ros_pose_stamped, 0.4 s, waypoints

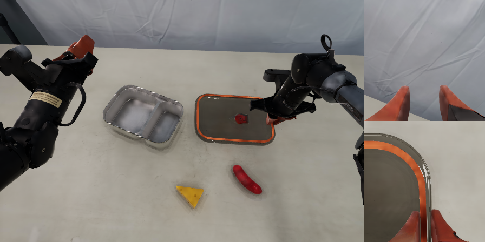R 421 -236 62, 3 2 -100, 1 -100 -2, 11. L 423 218 310, 99 -16 2, -14 -79 60, 30. Camera 64 2 648, 50 2 -86, 5 -100 0
right_pose: {position: {x: 0.4207, y: -0.2363, z: 0.0618}, orientation: {x: -1.000, y: -0.006, z: -0.018, w: 0.011}}
right_gripper: {position: 0.0114}
left_pose: {position: {x: 0.4226, y: 0.2181, z: 0.3102}, orientation: {x: 0.682, y: 0.166, z: 0.656, w: 0.279}}
left_gripper: {position: 0.0295}

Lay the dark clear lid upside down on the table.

right_pose: {position: {x: 0.4152, y: -0.2475, z: 0.0354}, orientation: {x: -1.000, y: -0.011, z: -0.003, w: -0.017}}
right_gripper: {position: 0.0000}
left_pose: {position: {x: 0.4246, y: 0.2249, z: 0.3018}, orientation: {x: 0.692, y: 0.167, z: 0.651, w: 0.261}}
left_gripper: {position: 0.0303}
